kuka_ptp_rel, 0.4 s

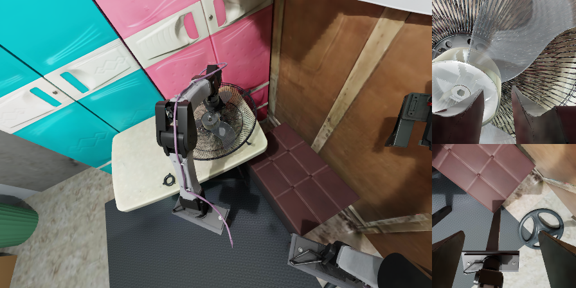R joints -11 86 110 -86 -5 -10, 279 -275 316, 47 0 -88, 0 -100 0, 87. L joints 8 118 94 -48 -13 -36, 431 309 72, 25 27 -93, 72 -70 -1, 29. Camera -7 -12 730, 37 35 -86, 35 -91 -22

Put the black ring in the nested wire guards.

L: PTP_REL {A1 0.08, A2 -0.11, A3 9.31, A4 -10.20, A5 -0.91, A6 -3.49}
L: GRIP(30.5)
